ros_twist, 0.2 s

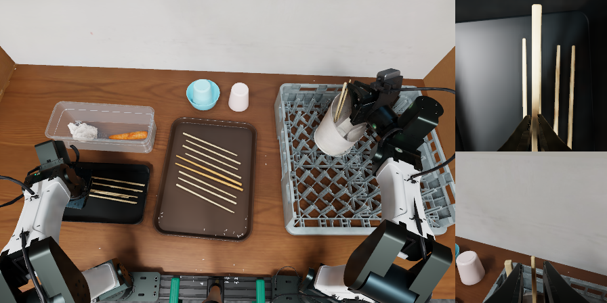R 465 -328 312, 92 37 -14, 37 -93 -1, 13. L 248 393 83, 23 24 -94, 97 -14 20, 3. Camera 8 -4 869, 43 -2 -90, 2 -100 3

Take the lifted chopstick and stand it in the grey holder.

right_twist: {linear: {x: -0.036, y: 0.023, z: 0.129}, angular: {x: 0.01, y: -0.01, z: 0.02}}
right_gripper: {position: 0.012}
left_twist: {linear: {x: 0.062, y: -0.170, z: 0.113}, angular: {x: 0.16, y: -0.61, z: -1.00}}
left_gripper: {position: 0.000}
